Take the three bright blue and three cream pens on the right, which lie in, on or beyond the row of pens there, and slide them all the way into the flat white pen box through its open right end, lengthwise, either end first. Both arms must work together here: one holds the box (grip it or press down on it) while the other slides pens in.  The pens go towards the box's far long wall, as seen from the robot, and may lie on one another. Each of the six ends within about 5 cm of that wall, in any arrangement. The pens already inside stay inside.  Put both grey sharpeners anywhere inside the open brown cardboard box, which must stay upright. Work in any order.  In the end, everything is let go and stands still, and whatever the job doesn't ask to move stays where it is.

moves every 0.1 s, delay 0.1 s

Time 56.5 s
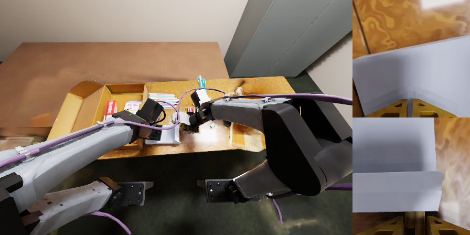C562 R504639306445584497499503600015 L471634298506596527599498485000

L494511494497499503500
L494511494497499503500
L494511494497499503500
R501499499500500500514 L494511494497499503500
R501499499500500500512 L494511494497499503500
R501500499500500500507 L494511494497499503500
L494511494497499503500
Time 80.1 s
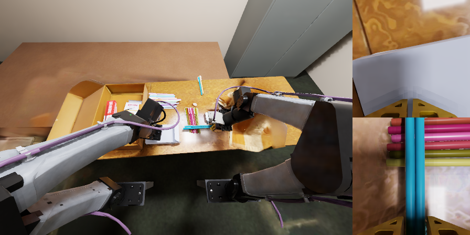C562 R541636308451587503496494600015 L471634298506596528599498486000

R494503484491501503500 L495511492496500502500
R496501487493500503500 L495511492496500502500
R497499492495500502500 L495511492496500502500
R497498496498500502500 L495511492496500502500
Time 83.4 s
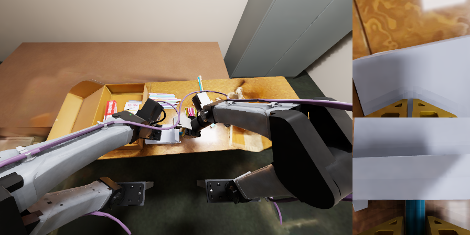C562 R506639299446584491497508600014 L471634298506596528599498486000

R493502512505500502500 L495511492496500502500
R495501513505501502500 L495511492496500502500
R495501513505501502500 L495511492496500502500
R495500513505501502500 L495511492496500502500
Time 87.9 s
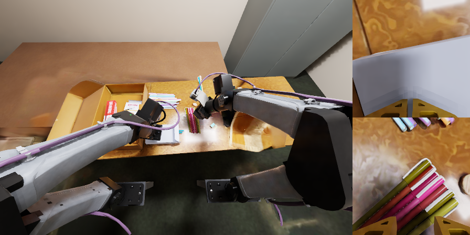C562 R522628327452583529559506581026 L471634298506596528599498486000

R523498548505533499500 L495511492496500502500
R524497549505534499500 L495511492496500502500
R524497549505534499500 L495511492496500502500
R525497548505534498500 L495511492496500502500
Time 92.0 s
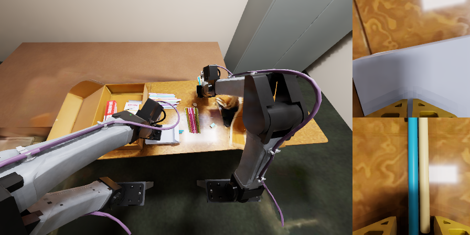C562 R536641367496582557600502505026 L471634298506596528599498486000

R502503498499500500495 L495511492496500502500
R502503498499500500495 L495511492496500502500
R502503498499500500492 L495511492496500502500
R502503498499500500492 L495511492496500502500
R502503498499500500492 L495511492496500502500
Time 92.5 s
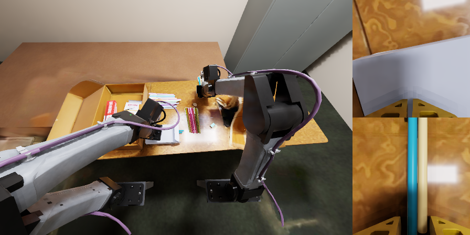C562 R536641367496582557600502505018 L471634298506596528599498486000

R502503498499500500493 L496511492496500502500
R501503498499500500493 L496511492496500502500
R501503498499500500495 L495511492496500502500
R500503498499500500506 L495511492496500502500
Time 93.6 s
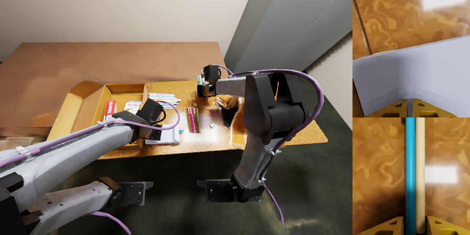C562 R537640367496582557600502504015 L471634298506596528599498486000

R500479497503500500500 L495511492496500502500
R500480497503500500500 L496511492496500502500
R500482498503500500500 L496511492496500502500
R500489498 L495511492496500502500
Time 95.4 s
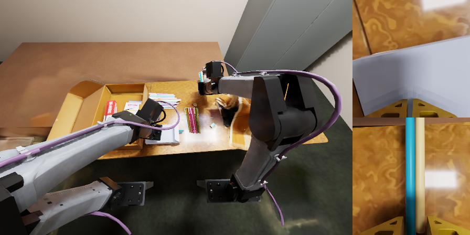C562 R537634367496579561600502504015 L471634298506596528599498486000

L495511492496500502500
L495511492496500502500
L495511492496500502500
R500494492506495501500 L495511492496500502500
R500486484512490501500 L496511492496500502500
R499480477514483501500 L496511492496500502500
R496463486519478503500 L495511492496500502500
R494457494519474503500 L495511492496500502500
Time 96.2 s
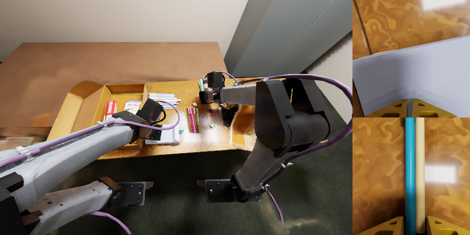C562 R538640357495582557600500509015 L471634298506596528599498486000

R492464491515471503500 L495511492496500502500
R490474485510469502500 L495511492496500502500
R489481478507467501500 L495511492496500502500
R488484474505467501500 L495511492496500502500
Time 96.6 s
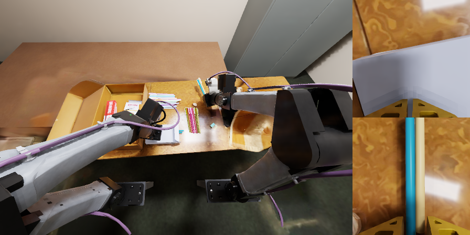C562 R540633350479576561595500532015 L471634298506596528599498486000

R488486469503466500500 L495511492496500502500
R488488466502466500500 L495511492496500502500
R489491463501466500500 L496511492496500502500
R489492461500466501500 L496511492496500502500
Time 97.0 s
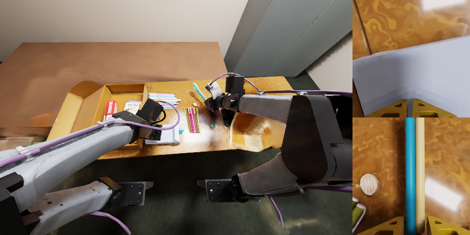C562 R540632343465577554583498556015 L471634298506596528599498486000

R489493460499466501500 L495511492496500502500
R489493458499466502500 L495511492496499502500
R489492458499466502500 L495511492496500502500
R489490458500466503500 L495511492496500502500
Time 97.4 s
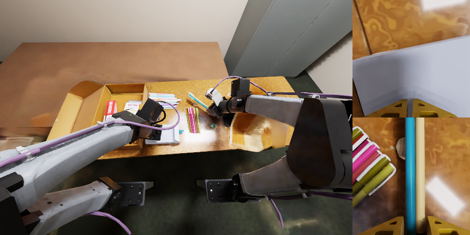C562 R540634332455580539564498577015 L471634298506596528599498486000

R490488460500466503500 L495511492496500502500
R490485461500467504500 L495511492496500502500
R491483464501468504500 L495511492496500502500
R491483464501468504500 L495511492496500502500
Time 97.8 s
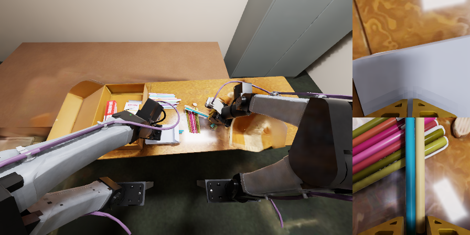C562 R541635321448583522539500592015 L471634298506596528599498486000

R491485464500469505500 L495511492496500502500
R491485473500477506500 L495511492496500502500
R492486475499480506500 L495511492496500502500
R493486477499482506500 L496511492496500502500
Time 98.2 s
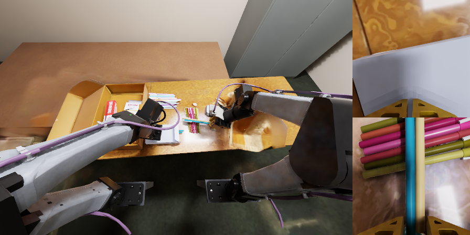C562 R541635312447584507514500599015 L471634298506596528599498486000

R494487478498483506500 L496511492496500502500
R494488481498486505500 L495511492496500502500
R495489487498491505500 L495511492496499502500
R495490491498495505500 L495511492496500502500
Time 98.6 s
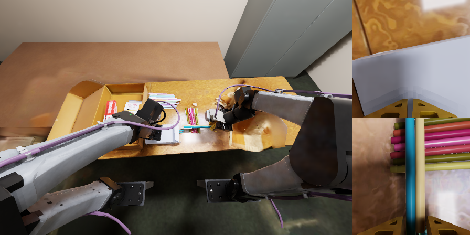C562 R540634307446584499499501600015 L471634298506596528599498486000

R495493494498497503500 L495511492496500502500
R494496494497498502500 L495511492496500502500
R493497494497499501500 L495511492496500502500
R493500494497500501500 L495511492496500502500
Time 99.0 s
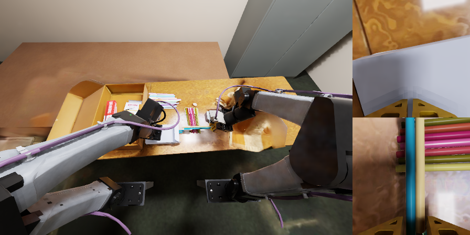C562 R540634306446584498497500600015 L471634298506596528599498486000

R491502494498500500500 L495511492496500502500
R490503494 L496511492496500502500
R491502494 L495511492496500502500
R493499495 L495511492496500502500
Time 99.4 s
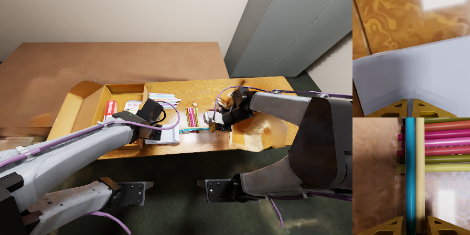C562 R540636306449586497496501600015 L471634298506596528599498486000

R494497495 L495511492496500502500
R494497494498500502500 L496511492496500502500
R493497494498500503500 L495511492496500502500
R493497494498500503500 L495511492496500502500
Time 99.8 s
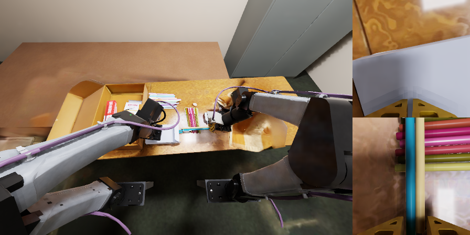C562 R540636306450586498497501600014 L471634298506596528599498486000

R494496494498500503500 L495511492496500502500
R494496496498500503500 L495511492496500502500
R495495497 L495511492496500502500
R496495497 L495511492496500502500
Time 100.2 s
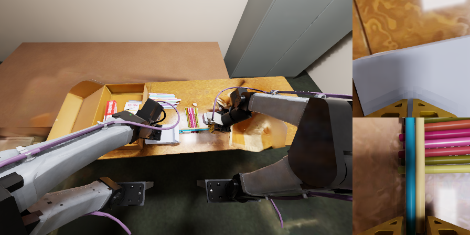C562 R539636305450586497497502600014 L471634298506596528599498486000

R497496497 L496511492496500502500
R498496498 L496511492496500502500
R499497499 L495511492496500502500
L495511492496500502500
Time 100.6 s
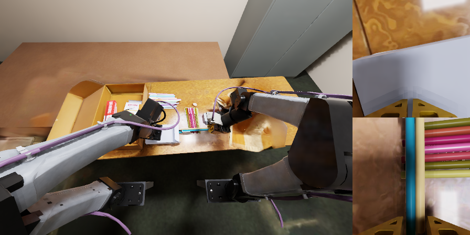C562 R538636304448585496497503600014 L471634298506596528599498486000

L495511492496500502500
R500499502 L495511492496500502500
R501499502 L495511492496500502500
R501499502 L495511492496500502500
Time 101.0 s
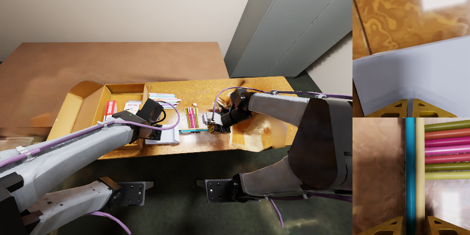C562 R538635304447585495497504600014 L471634298506596528599498486000

R501499502 L495511492496500502500
R501500502 L495511492496500502500
R501500502 L496511492496500502500
R501500502 L496511492496500502500
R501500502 L495511492496500502500
R501503503500500500500 L495511492496500502500
R501507503498500500500 L495511492496500502500
R500507503 L495511492496500502500
R500506501 L495511492496500502500
R500506500 L495511492496500502500
R500507500 L496511492496500502500
R491506502499501501500 L496511492496500502500
R482505503500503501500 L495511492496500502500
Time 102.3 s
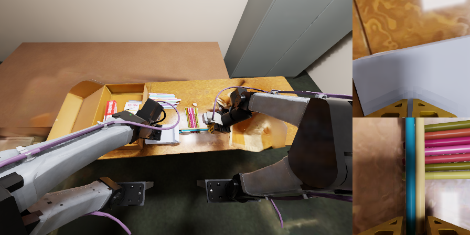C562 R538635304447585495497503600014 L471634298506596528599498486000

R475505503501503501500 L495511492496500502500
R474506502503502500500 L495511492496500502500
R471505501502503503500 L495511492496500502500
R467503501502504507500 L495511492496500502500
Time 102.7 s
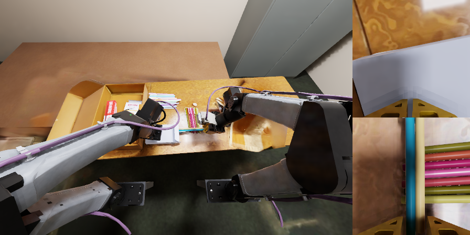C562 R531635304447585495496503600014 L471634298506596528599498486000

R464504502502505506500 L495511492496500502500
R463504503502506505500 L495511492496500502500
R462504505502506503500 L495511492496500502500
R464504506502507502500 L496511492496500502500
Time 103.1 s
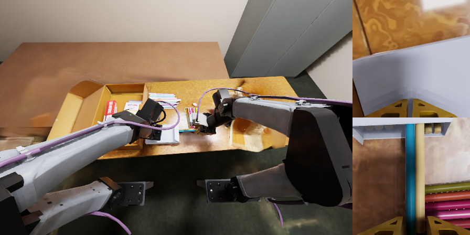C562 R520636303444583496498504600014 L471634298506596528599498486000

R476504506502506501500 L496511492496500502500
R479504507503506501500 L495511492496500502500
R482505509503505500500 L495511492496500502500
R480505509503503500500 L495511492496500502500
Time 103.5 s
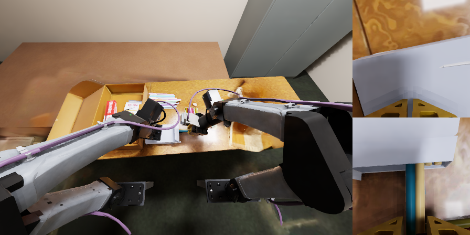C562 R512636302443582496501505600014 L471634298506596528599498486000

R482505509504503500500 L495511492496500502500
R487505510504503500500 L495511492496500502500
R489505510504502501500 L495511492496500502500
R489506508504501501500 L496511491496500502500
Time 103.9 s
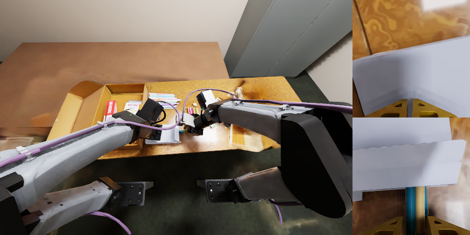C562 R508636302444583497502506600014 L471634298506596528599498486000

R488506506504500501500 L496511492496500502500
R486506505503499501500 L495511492496500502500
R487507504503499501500 L495511492496500502500
R489507505503499501500 L495511492496500502500
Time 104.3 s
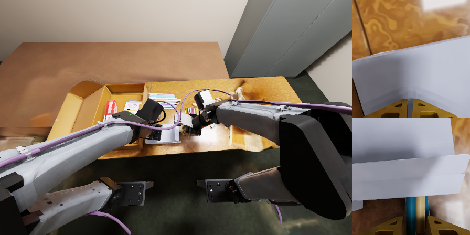C562 R506636302444583497502505600014 L471634298506596528599498486000

R491507506 L495511492496500502500
R493507507 L495511492496500502500
R494507507 L495511491496500502500
R494507507 L496511491496500502500
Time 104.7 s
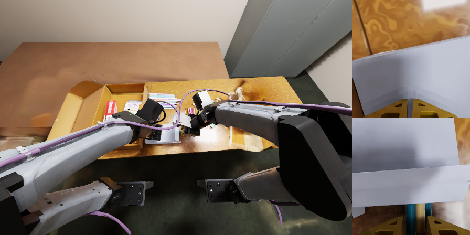C562 R505636301444583496501505600014 L471634298506596528599498486000

R494507507 L495511491496500502500
R495506506 L495511492496500502500
R497504504 L495511492496500502500
R499502502 L495511492496500502500
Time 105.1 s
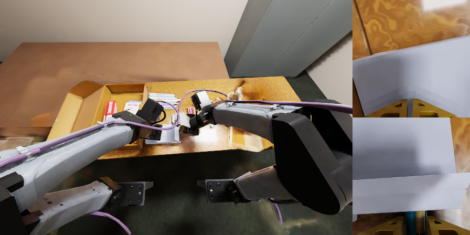C562 R503637303443582498501503600014 L471634298506596528599498486000

L495511492496500502500
R501502498 L495511492496500502500
R502502497 L495511492496500502500
R502502497 L495511491496500502500
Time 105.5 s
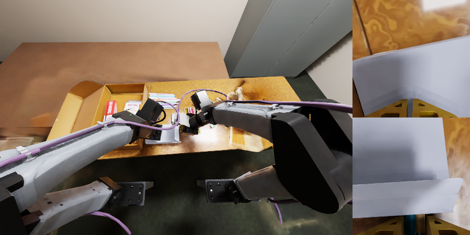C562 R503637303443582499501502600014 L471634298506596528599498486000

R502502497 L495511491496500502500
R502502498 L495511492496500502500
R501502498 L495511492496500502500
R501501498 L495511492496500502500
L495511491496500502500
L495511491496500502500
R501501499499500499514 L495511491496500502500
R501501499499500499513 L495511492496500502500
R501501499499500499508 L495511492496500502500
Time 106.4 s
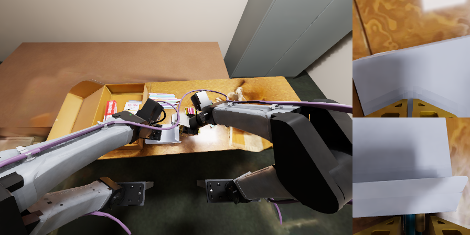C562 R503638303443582499501502600023 L471634298506596528599498486000

L495511492496500502500
L495511491496500502500
L495511491496500502500
R508499501500503500500 L495511492496500502500
R515499502500505500500 L495511492496500502500
R516499501500505500500 L495511492496500502500
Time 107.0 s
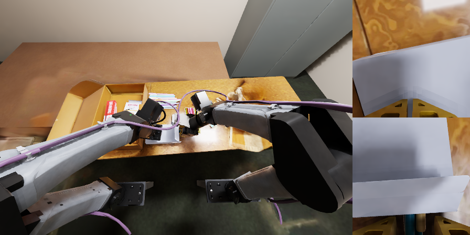C562 R503638303443582498502503600027 L471634298506596528599498486000

R517498503500506500500 L495511492496500502500
R515496505501505500500 L495511491496500502500
R514495505502505500500 L495511491496500502500
R510497505501504500500 L495511492496500502500
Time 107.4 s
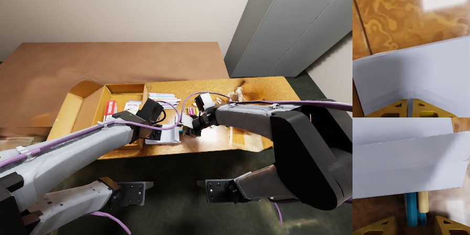C562 R507640302444583499506506600027 L471634298506596528599498486000

R508499505500503500500 L495511492496500502500
R506501506 L495511492496500502500
R505502506499502500500 L495511491496500502500
R504502505 L495511491496500502500
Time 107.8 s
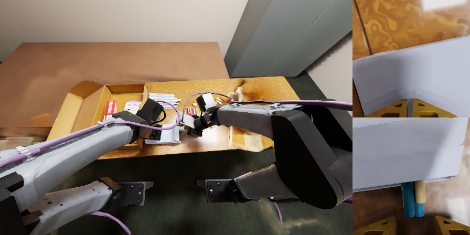C562 R509641303444583499508506599027 L471634298506596528599498486000

R503500504 L495511492496500502500
R503499504 L495511492496500502500
R503499504 L495511492496500502500
R503499504501501500495 L495511491496500502500
R503499504501501500495 L495511492496500502500
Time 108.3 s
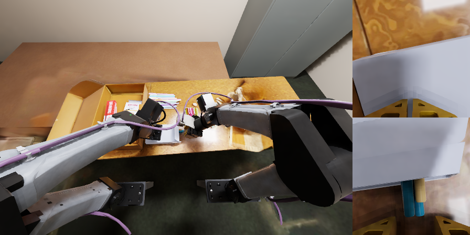C562 R509641303444583499508507599026 L471634298506596528599498486000

R503499504501501500492 L495511492496500502500
R503499504501501500492 L495511491496500502500
R502499503501501500492 L495511491496500502500
R501499502501500500493 L495511491496500502500
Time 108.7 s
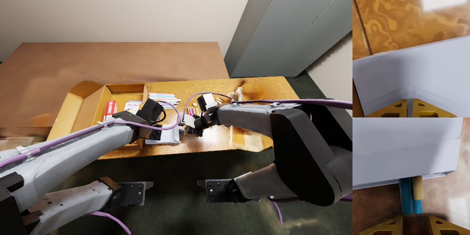C562 R509641303444583499509507599015 L471634298506596528599498486000

R500499502501500500494 L495511492496500502500
R500499502500500500495 L495511492496500502500
L495511492496500502500
L495511491496500502500
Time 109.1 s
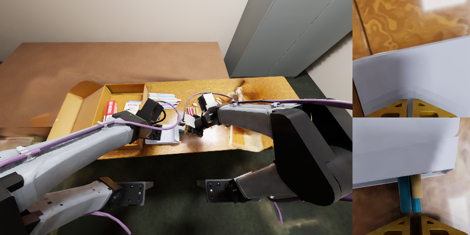C562 R510641303444583499510507599003 L471634298506596528599498486000

L495511492496500502500
L495511492496500502500
R500499502 L495511492496500502500
L495511491496500502500
L495511491496500502500
L495511492496500502500
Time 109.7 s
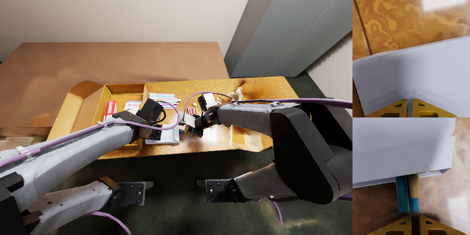C562 R510641304444583499510507599002 L471634298506596528599498486000

L495511492496500502500
L495511492496500502500
R498502495499499499506 L495511491496500502500
R497505490498498499506 L495511492496500502500
R492504492499497499500 L495511491496500502500
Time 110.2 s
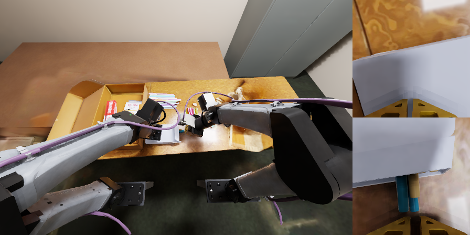C562 R510641304444583499510507599005 L471634298506596528599498486000

R488502495500496499500 L495511491496500502500
R485502496500495500500 L495511491496500502500
R485502497500495500500 L495511492496500502500
R485502497500495500500 L495511492496500502500
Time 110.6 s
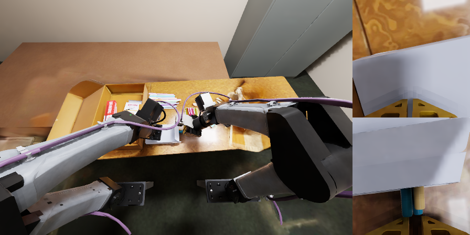C562 R508641303444583498507507600006 L471634298506596528599498486000

R485502496500495500500 L495511492496500502500
R484502495500494500500 L495511492496500502500
R485502495500495499500 L495511491496500502500
R485502495500495499500 L495511491496500502500
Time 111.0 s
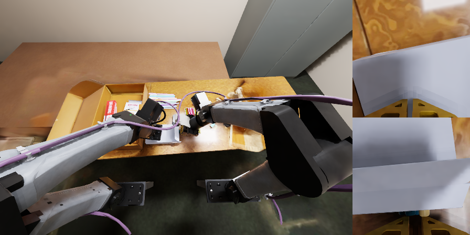C562 R503641303444583495502507600006 L471634298506596528599498486000

R485502494500495499500 L495511491496500502500
R490502495500496499500 L495511492496500502500
R492501495501497500500 L495511492496500502500
R492501495501497501500 L495511492496500502500
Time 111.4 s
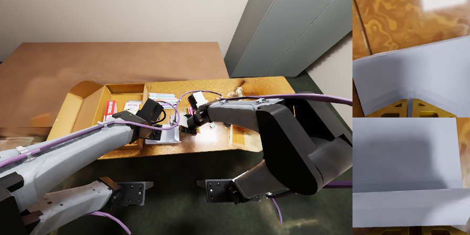C562 R502641303446584494499507600006 L471634298506596528599499486000

R491501495501497501500 L495511491496500502500
R491501495501497501500 L495511491496500502500
R492501495 L495511491496500502500
R500499496501500501500 L495511492496500502500
R506496496502503502500 L495511491496500502500
R511495496502504502500 L495511492496500502500
R511495496502504501500 L495511491496500502500
R512494498502505502500 L495511491496500502500
R513493499502505502500 L495511492496500502500
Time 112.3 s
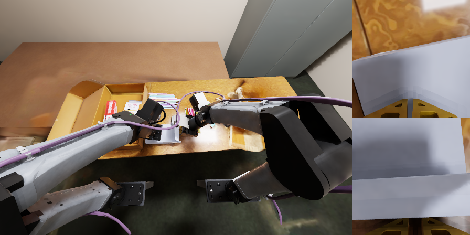C562 R503641302445584495501506600006 L471634298506596528599499486000

R514493499502505502500 L495511491496500502500
R512492500502505502500 L495511492496500502500
R511492498502504502500 L495511492496500502500
R511493497502504502500 L495511491496500502500
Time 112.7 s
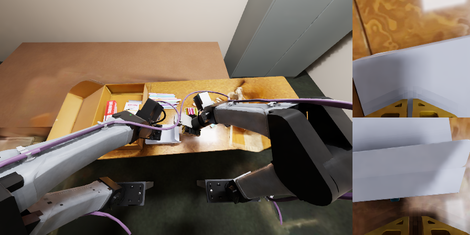C562 R506640303445583498505505600006 L471634298506596528599499486000

R511494497502504502500 L495511491496500502500
R508495497502503501500 L495511491496500502500
R505496496 L495511491496500502500
R503496496 L495511491496500502500
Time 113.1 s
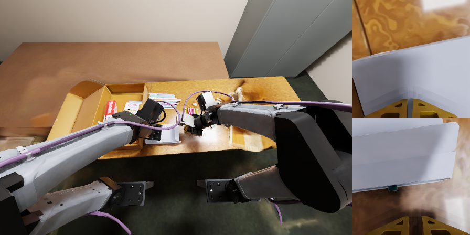C562 R508639303445583500507505600006 L471634298506596528599499486000

R503497496 L495511492496500502500
R503497496 L495511492496500502500
R503497496 L495511492496500502500
R503497497 L495511492496500502500
R502498500 L495511491496500502500
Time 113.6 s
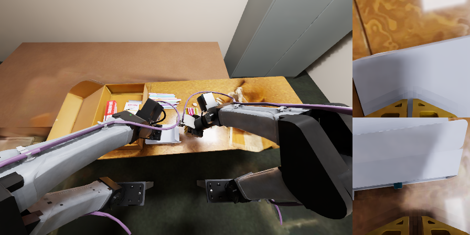C562 R509639302444583501507504600006 L471634298506596528599499486000

L495511491496500502500
L495511491496500502500
L495511492496500502500
L495511491496500502500
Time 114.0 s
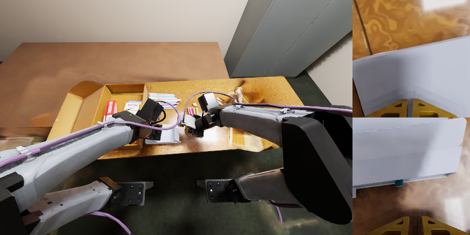C562 R509638302444583501508504600006 L471634298506596528599499486000

L495511491496500502500
R499500501500500501495 L495511491496500502500
R499500500500500501495 L495511492496500502500
L495511491496500502500
L495511491496500502500
